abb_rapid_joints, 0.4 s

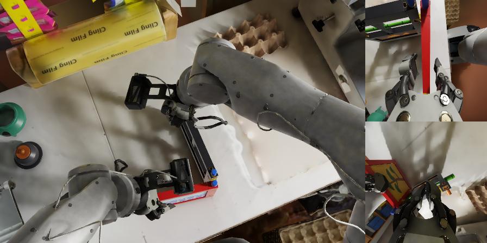R joints 59 -75 -56 -82 54 -24 55, 479 -86 188, 10 33 -94, 83 -55 -11, 0. L joints 118 69 -131 -112 -14 -36 -15, 318 -10 151, -9 -51 -85, -98 18 -1, 39. Camera 200 2 1063, 28 -12 -95, -39 -92 0
T_ROB_R: MoveAbsJ [59.5,-75.0,-56.3,-81.8,54.2,-24.3,55.2], vmax, fine, tool0;
T_ROB_R: g_MoveTo 0.0;
T_ROB_L: MoveAbsJ [118.1,69.2,-130.8,-111.6,-14.4,-36.4,-14.6], vmax, fine, tool0;
T_ROB_L: g_MoveTo 39.1;

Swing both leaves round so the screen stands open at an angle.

T_ROB_R: MoveAbsJ [63.4,-75.1,-55.7,-88.4,50.6,-24.3,52.5], vmax, fine, tool0;
T_ROB_L: g_MoveTo 40.2;
